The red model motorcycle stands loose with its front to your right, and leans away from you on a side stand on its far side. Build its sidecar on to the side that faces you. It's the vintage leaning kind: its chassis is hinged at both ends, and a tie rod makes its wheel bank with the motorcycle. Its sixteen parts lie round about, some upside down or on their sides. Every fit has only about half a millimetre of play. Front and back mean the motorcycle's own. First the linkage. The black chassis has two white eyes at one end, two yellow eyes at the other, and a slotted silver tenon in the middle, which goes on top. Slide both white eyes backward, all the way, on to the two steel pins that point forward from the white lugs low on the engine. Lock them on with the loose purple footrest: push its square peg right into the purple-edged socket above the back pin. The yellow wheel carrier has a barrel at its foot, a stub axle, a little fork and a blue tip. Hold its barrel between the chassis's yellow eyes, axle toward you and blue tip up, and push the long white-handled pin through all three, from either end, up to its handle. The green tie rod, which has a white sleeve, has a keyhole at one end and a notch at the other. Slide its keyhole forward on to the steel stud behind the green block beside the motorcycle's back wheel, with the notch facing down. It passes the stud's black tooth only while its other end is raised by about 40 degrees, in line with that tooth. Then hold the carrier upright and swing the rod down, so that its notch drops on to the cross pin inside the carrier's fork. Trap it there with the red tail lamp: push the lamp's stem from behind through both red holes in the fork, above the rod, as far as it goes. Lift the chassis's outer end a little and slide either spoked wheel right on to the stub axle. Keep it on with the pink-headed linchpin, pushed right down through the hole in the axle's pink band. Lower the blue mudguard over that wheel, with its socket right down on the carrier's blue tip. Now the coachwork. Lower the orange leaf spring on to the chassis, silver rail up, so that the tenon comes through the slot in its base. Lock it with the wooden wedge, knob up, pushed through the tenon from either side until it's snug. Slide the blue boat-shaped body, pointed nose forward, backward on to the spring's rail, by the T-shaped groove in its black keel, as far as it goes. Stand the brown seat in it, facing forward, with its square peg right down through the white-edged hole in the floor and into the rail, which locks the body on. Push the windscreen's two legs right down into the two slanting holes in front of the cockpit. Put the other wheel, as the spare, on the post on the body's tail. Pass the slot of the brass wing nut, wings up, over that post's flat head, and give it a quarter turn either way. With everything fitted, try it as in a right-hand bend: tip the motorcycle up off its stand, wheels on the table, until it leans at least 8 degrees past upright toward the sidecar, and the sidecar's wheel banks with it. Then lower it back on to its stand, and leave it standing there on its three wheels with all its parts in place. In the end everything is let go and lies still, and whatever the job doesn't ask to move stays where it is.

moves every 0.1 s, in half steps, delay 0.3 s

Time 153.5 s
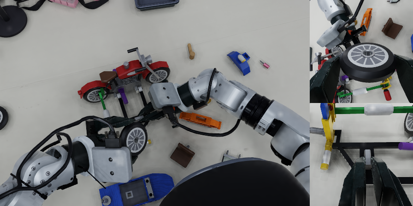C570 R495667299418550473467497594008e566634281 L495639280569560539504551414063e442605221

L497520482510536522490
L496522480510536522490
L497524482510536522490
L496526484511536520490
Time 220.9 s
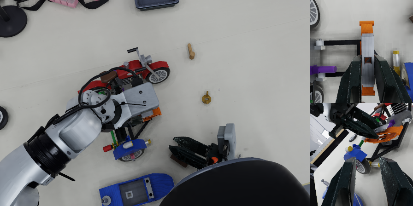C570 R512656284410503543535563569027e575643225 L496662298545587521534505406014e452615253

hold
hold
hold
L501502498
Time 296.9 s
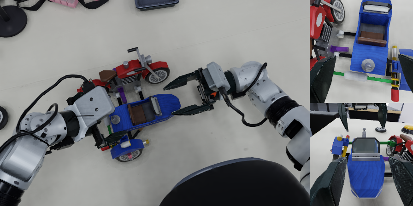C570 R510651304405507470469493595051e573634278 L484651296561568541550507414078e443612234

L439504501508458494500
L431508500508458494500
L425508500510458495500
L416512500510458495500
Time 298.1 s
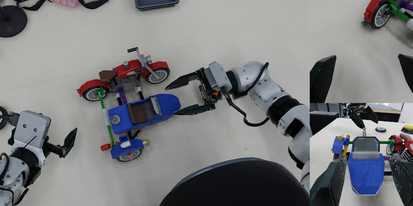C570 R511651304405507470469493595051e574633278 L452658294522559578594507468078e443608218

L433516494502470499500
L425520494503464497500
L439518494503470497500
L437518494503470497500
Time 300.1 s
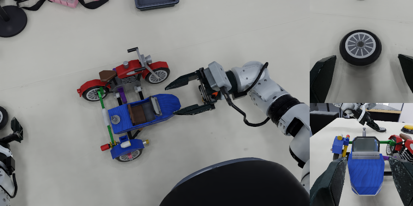C570 R511651304405508470469493595051e574632279 L414669296463550578590498543078e446624222

L497502497
L498504493
L499504496
L499502496
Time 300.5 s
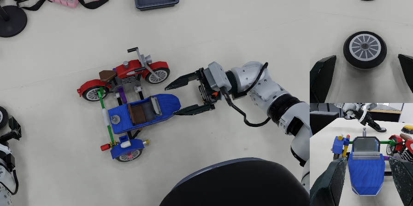C570 R511651304405507470469493595051e574632279 L413670296460550577588498547078e446625223

L499502496
L501502496
hold
hold
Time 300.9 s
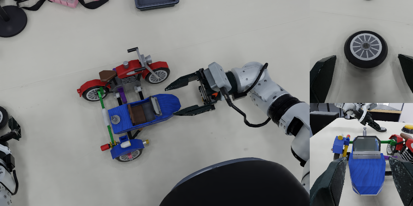C570 R511651303405507470469494595051e574632279 L412670296460550577588499547078e446625223

hold
hold
L493506508
L491512516
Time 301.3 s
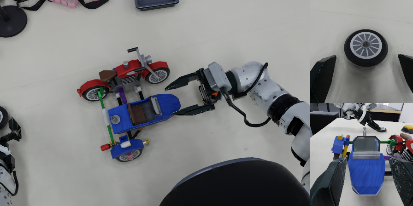C570 R511651304405507470469493595051e574632279 L413670296460551577588499547078e446625223

L486514519
L492510512
L493508508
L495508511
L495510515
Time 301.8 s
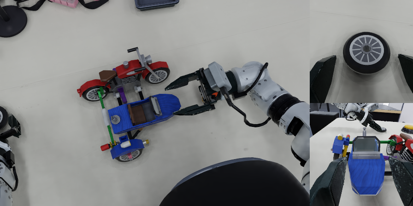C570 R511651304405507470469493595051e574632279 L411671298460550576588499547078e447626226

L493510515
L494510513
L495504509
L498500508
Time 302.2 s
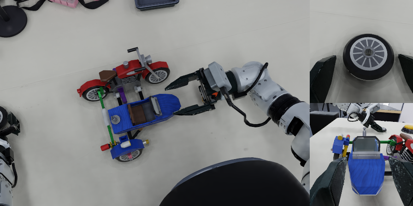C570 R511651304405507470469493595051e574632279 L410673300460551576588499547078e448627229

L502498507
L502498507
L505498506
L505498506
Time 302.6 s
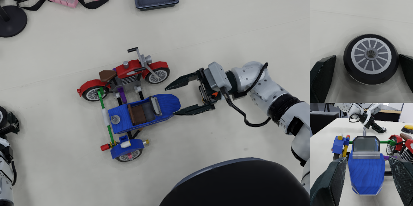C570 R511651304405507470469493595051e574632279 L409674300460551576588499547078e448628231

L505498506
L503498505
L503498503
hold
L500500500502498499473
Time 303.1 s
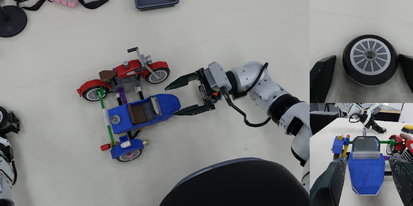C570 R511651304405507470469493595051e574632279 L409674301460551576588499547078e448628231

L499502498500498500473
L497502497500498500485
L497502497500498500488
L497502497500498500488
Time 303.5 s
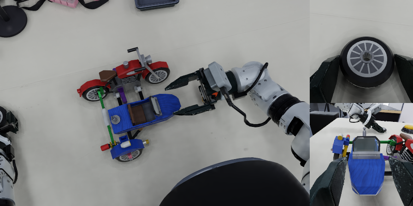C570 R511651304405507470469493595051e574632279 L410674302460550577589499546065e448628231

L499502498500500500488
hold
hold
hold
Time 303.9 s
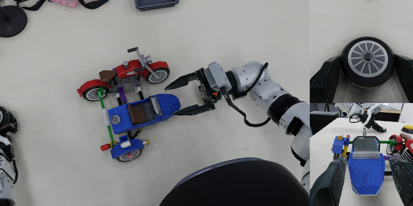C570 R511651304405507470469493595051e574632279 L410674302460550577588499547063e449628231

hold
L500482500
L500462500
L512460502503516497490
L519462508509530497490
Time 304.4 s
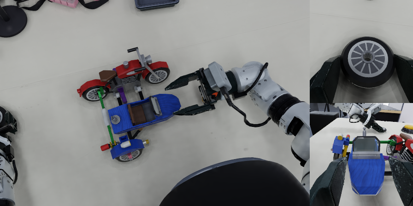C570 R511651304405507470469493595051e574632279 L409673301460550577588499547063e448628231

L532470505509540497490
L538466505511542499490
L554464502510544501490
L568460502513546500490
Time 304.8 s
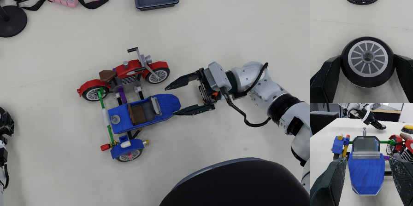C570 R511651304405507470469493595051e574632279 L411669300469550581593497537063e446625228

L577458500513546500490
L582456504513544498490
L561462506511530499490
L561464504511528499490
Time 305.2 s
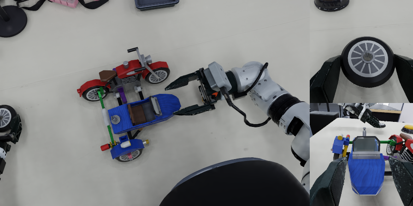C570 R511651304405507470469493595051e574632279 L421665299492547588599495512063e445622223

L568462502511530499490
L564464503511530499490
L568462504511530499490
L573464499511532499490
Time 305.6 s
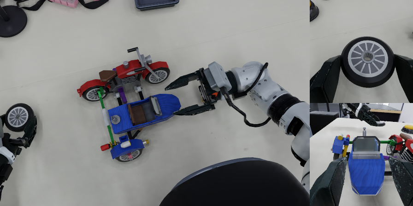C570 R511651304405507470469493595051e574632279 L432661298510544589599493492063e444619220

L568466497509528498490
L571466498511530499490
L576466498511532499490
L570468498510530501490
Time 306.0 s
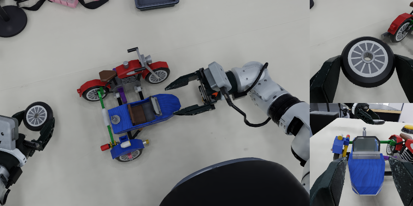C570 R511651304405507470469493595051e574632279 L444657298526540588596492475063e444617218

L572472497509532498490
L577472494509534498490
L564476496509528498490
L564478494509530498490e503514505
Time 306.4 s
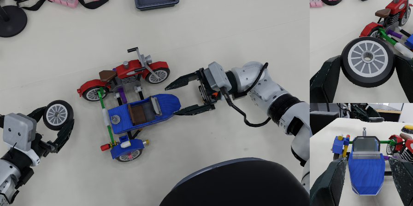C570 R511651304405507470469493595051e574632279 L456652297542536583590493458063e444615218

L562480496509532498490
L553480497509530498490
L542484498506526500490
L540488498506526500490
